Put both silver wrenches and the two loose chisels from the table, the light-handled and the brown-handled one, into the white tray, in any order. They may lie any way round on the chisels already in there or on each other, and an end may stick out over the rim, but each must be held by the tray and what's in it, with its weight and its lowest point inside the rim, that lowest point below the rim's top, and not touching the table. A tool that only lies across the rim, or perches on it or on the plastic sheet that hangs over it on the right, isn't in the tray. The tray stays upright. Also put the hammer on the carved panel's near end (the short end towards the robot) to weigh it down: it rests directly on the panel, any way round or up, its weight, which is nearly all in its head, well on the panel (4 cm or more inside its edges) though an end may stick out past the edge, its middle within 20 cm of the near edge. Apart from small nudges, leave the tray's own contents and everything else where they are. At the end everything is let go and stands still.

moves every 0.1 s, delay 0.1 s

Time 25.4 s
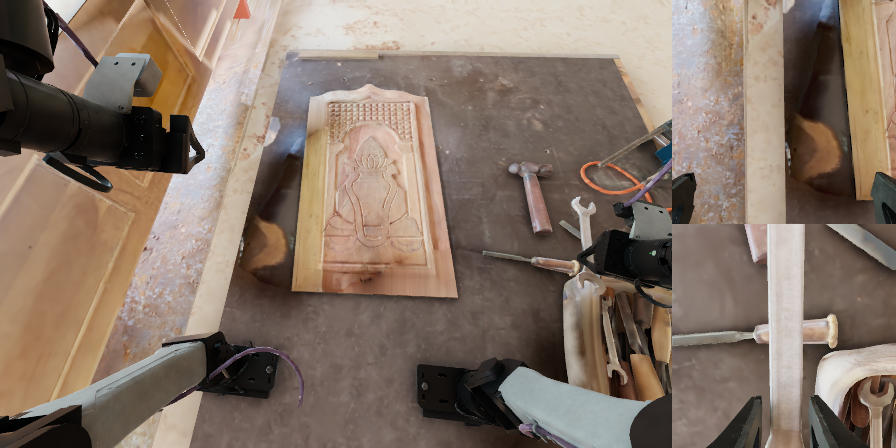C566 R608622279506596527595503469024 L435577309504588548600501490090

R506476464506495495490
R505478463506495495490
R504479463506495495490
R504480464505494495490
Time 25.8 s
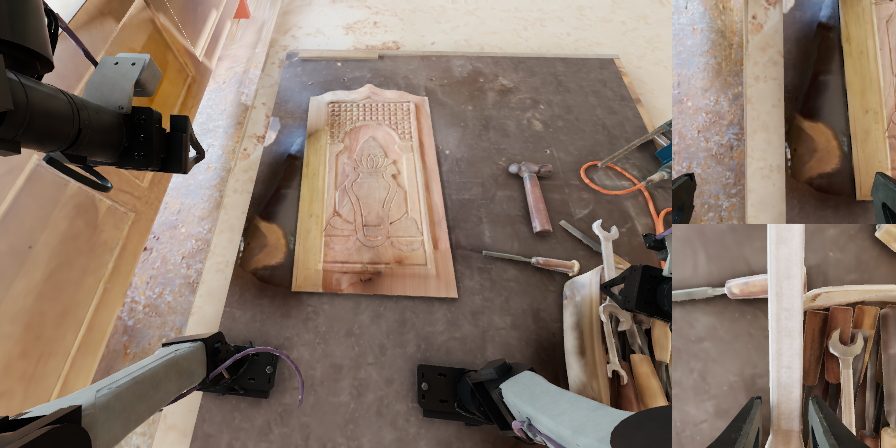C566 R612621265506596528595503469024 L435577309504588548600501490090

R505482464505494495490
R504485465505494495490
R504487465505494495490
R504492467505494495490
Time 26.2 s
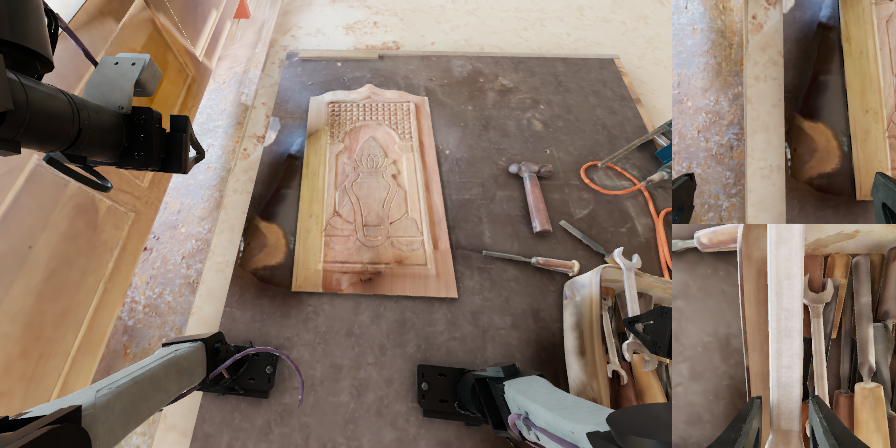C566 R615621251506595529595503469024 L435577309504588548600501490090

R504498469505494496490
R503509474504494497490
R502516480504494497490
R502509491504495495490
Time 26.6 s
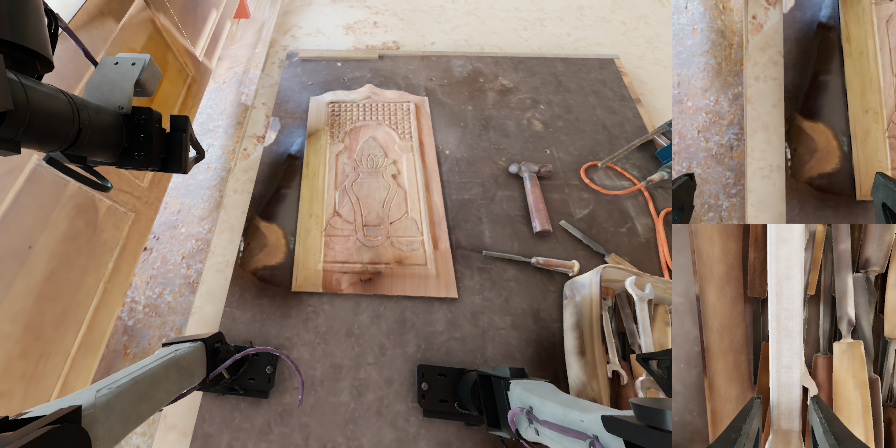C566 R617625239505595530595504470024 L435577309504588548600501490090

R506508497504496494490
R509506501504497492490
R508508501504498493490
R507507501504499494490
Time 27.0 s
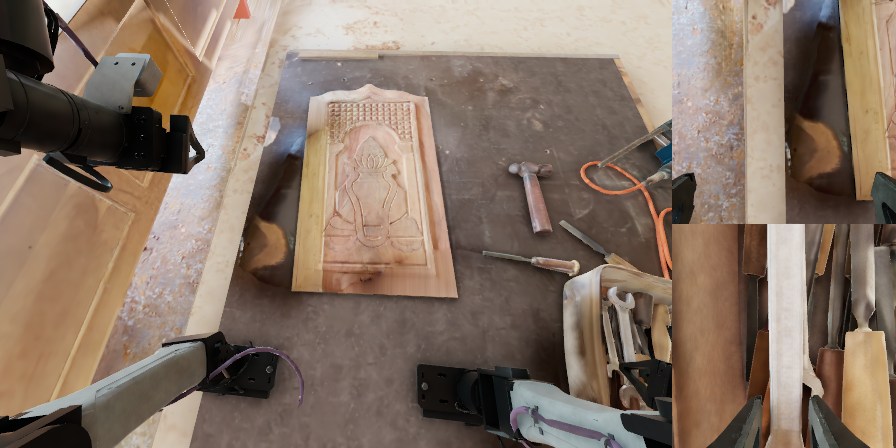C566 R616632236504595531596505473024 L435577309504588548600501490090

R509502502503499494490
R510499503503500494490
R508498504503500494490
R507495504504500495490
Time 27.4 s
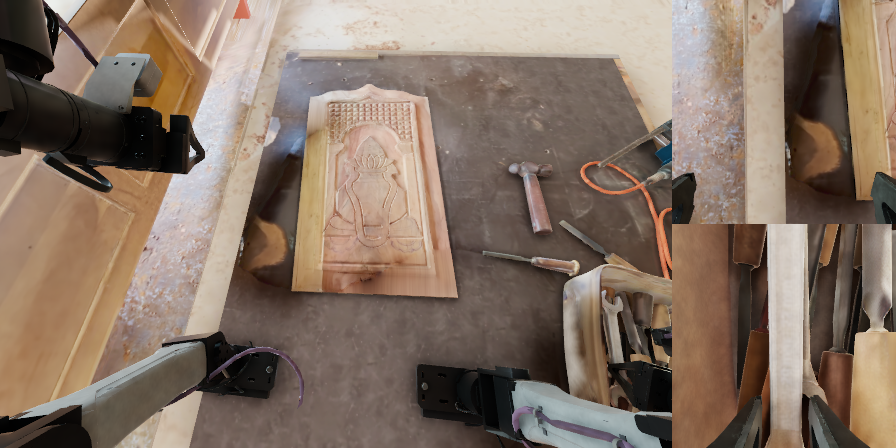C566 R616637236505595531597504474024 L435577309504588548600501490090

R506495504504500495490
R507495504504500496490
R506497504503501496490
R506497503503501496490
